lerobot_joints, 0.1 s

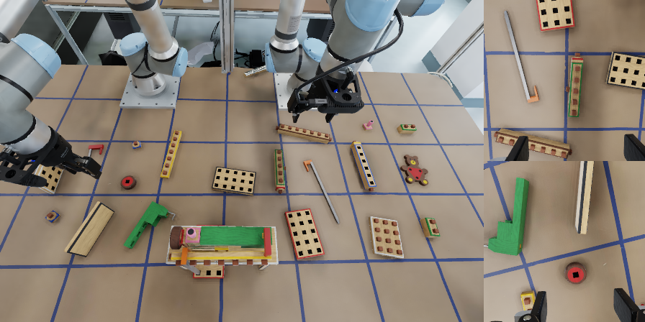R joints 75 -77 90 -99 -88 -2, 580 -375 235, -6 5 -100, -22 -97 -3, 65. L joints -90 -87 -93 -91 89 -1, 467 240 335, -4 -1 -100, 3 -100 1, 88. Camera 869 24 809, -50 5 -87, 2 100 4
{"right_j1.pos": 75.5, "right_j2.pos": -76.9, "right_j3.pos": 89.6, "right_j4.pos": -99.4, "right_j5.pos": -88.0, "right_j6.pos": -1.5, "right_grip.pos": 75, "left_j1.pos": -90.1, "left_j2.pos": -87.0, "left_j3.pos": -93.5, "left_j4.pos": -90.7, "left_j5.pos": 89.4, "left_j6.pos": -1.4, "left_grip.pos": 100}

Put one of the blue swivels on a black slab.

{"right_j1.pos": 73.7, "right_j2.pos": -75.2, "right_j3.pos": 89.1, "right_j4.pos": -100.0, "right_j5.pos": -88.1, "right_j6.pos": -1.7, "right_grip.pos": 75, "left_j1.pos": -90.1, "left_j2.pos": -87.0, "left_j3.pos": -93.5, "left_j4.pos": -90.7, "left_j5.pos": 89.4, "left_j6.pos": -1.4, "left_grip.pos": 100}
